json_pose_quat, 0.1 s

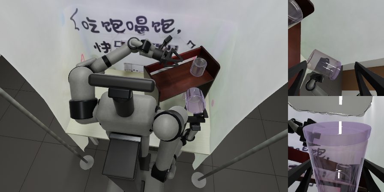R 218 -300 312, 58 18 80, 3 -98 20, 84. L 369 -184 457, -16 -96 -21, -47 -11 88, 89. Camera -276 -96 1112, 54 7 -84, 14 -99 0
{"right": {"position": [0.218, -0.300, 0.312], "rotation": [0.016, 0.302, 0.099, 0.948], "gripper": 0.084}, "left": {"position": [0.369, -0.184, 0.457], "rotation": [0.622, 0.741, -0.238, 0.091], "gripper": 0.089}}

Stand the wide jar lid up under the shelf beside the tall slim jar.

{"right": {"position": [0.215, -0.303, 0.282], "rotation": [0.015, 0.352, 0.095, 0.931], "gripper": 0.064}, "left": {"position": [0.370, -0.195, 0.460], "rotation": [0.593, 0.753, -0.265, 0.104], "gripper": 0.090}}
